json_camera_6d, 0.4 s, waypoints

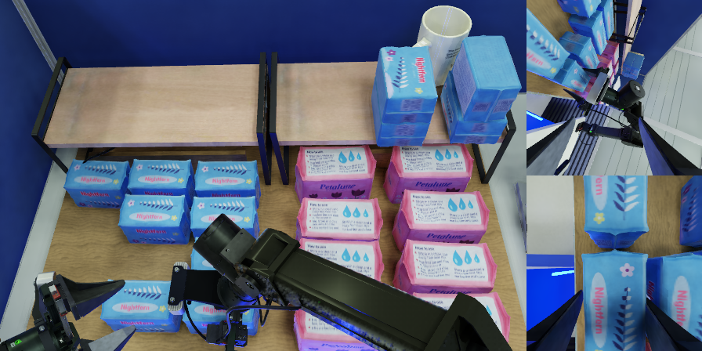R -71 215 807, -35 48 80, 4 -85 53, 73. L -187 179 662, 81 -34 47, 0 -82 -58, 88. Camera 859, -6 -55 -83
{"right": {"position": [-0.071, 0.215, 0.807], "rotation": [-0.934, -0.220, -0.280, 0.042, -0.848, 0.528], "gripper": 0.073}, "left": {"position": [-0.187, 0.179, 0.662], "rotation": [-0.582, -0.468, 0.665, -0.004, -0.816, -0.578], "gripper": 0.088}}

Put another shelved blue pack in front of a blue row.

{"right": {"position": [-0.070, 0.216, 0.807], "rotation": [-0.935, -0.217, -0.281, 0.037, -0.848, 0.529], "gripper": 0.073}, "left": {"position": [-0.190, 0.181, 0.659], "rotation": [-0.329, 0.399, 0.856, -0.482, -0.850, 0.211], "gripper": 0.089}}
